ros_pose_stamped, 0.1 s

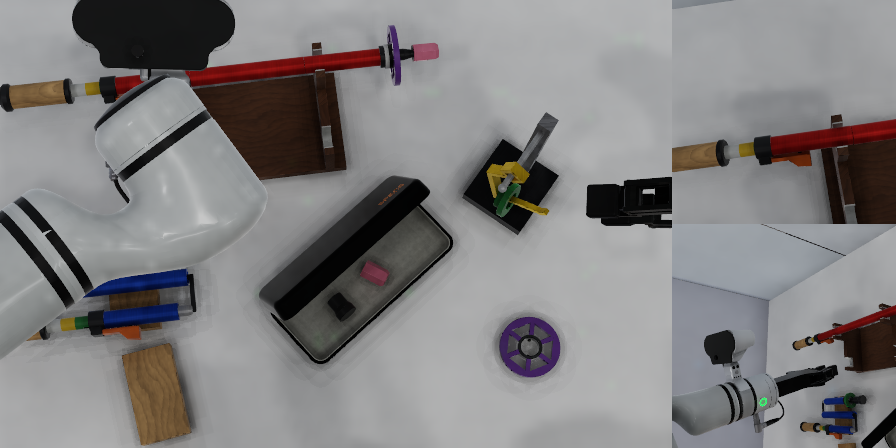R 298 -174 302, 26 83 -49, -1 -50 -86, 24. L 442 108 95, 33 9 -94, -15 -98 -14, 23. Camera 152 22 924, 25 -4 -97, -16 -99 0
right_pose: {position: {x: 0.2983, y: -0.1737, z: 0.3022}, orientation: {x: -0.859, y: 0.068, z: -0.113, w: 0.494}}
right_gripper: {position: 0.0241}
left_pose: {position: {x: 0.4422, y: 0.1077, z: 0.0949}, orientation: {x: -0.981, y: 0.084, z: -0.162, w: 0.059}}
left_gripper: {position: 0.0229}

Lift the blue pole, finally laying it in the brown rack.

right_pose: {position: {x: 0.2985, y: -0.1737, z: 0.3023}, orientation: {x: -0.859, y: 0.068, z: -0.114, w: 0.494}}
right_gripper: {position: 0.0238}
left_pose: {position: {x: 0.4289, y: 0.1283, z: 0.0903}, orientation: {x: -0.988, y: -0.064, z: -0.137, w: 0.037}}
left_gripper: {position: 0.0225}
